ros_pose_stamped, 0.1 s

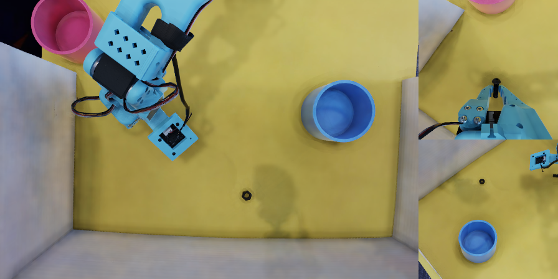R 213 -140 43, 8 -7 -99, -70 71 -11, 7. Camera 233 -41 446, 4 -1 -100, -5 100 -1
pose: {position: {x: 0.2132, y: -0.1400, z: 0.0431}, orientation: {x: -0.379, y: 0.924, z: -0.047, w: 0.024}}
gripper: {position: 0.0073}

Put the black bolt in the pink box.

pose: {position: {x: 0.1938, y: -0.1584, z: 0.0531}, orientation: {x: -0.415, y: 0.908, z: -0.056, w: 0.020}}
gripper: {position: 0.0000}
